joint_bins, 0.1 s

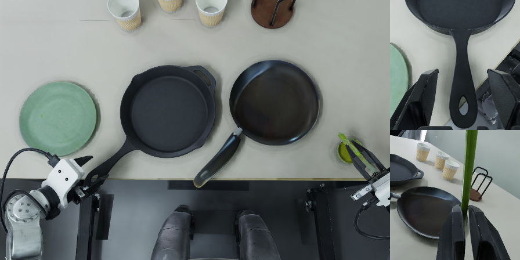R joints 14 -44 -32 -6 38 -8 57, 260 -258 168, 81 58 -7, 56 -75 36, 6. L joints 18 62 28 -14 -33 26 -58, 231 238 77, 55 -57 -61, -72 -69 -1, 48. Camera 149 8 865, 20 3 -98, 0 -100 -3

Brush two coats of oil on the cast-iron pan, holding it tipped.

128 126 126 134 131 129 133 0 128 128 128 128 128 128 128 149
